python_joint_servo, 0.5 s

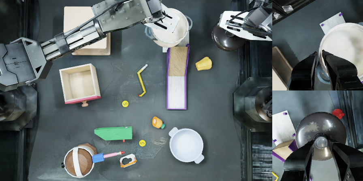R joints -47 -19 32 -13 69 64, 229 -308 178, 24 -7 -97, -28 -96 0, 23. L joints 23 38 -46 12 81 -41, 262 -54 195, 30 -19 -93, -46 -89 3, 8. Camera -3 1 854, 6 -1 -100, 0 -100 1
right.servo_j([-0.825, -0.334, 0.562, -0.228, 1.209, 1.115])
right.gripper.move(0.023)
left.servo_j([0.404, 0.666, -0.804, 0.209, 1.419, -0.720])
left.gripper.move(0.008)

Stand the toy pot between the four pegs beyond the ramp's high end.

right.gripper.move(0.000)
left.servo_j([0.442, 0.788, -0.905, 0.181, 1.202, -0.381])
left.gripper.move(0.000)
